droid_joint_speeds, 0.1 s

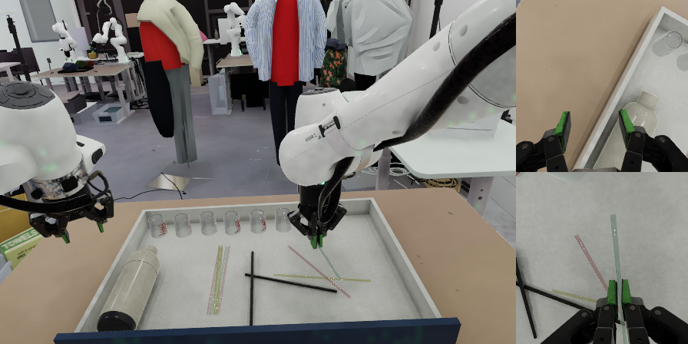R joints 21 14 7 -115 -2 129 18, 530 -143 59, 0 0 -100, 22 -98 0, 4. L joints -50 -29 34 -147 47 131 -76, 469 341 158, 37 20 -91, 49 -87 0, 55. Camera -97 -48 556, 89 4 -45, 1 -100 -7

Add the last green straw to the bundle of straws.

[0.03, 0.02, 0.01, 0.02, -0.02, 0.00, 0.06, 1.00, 0.00, 0.00, 0.00, 0.00, 0.00, 0.00, 0.00, 0.33]
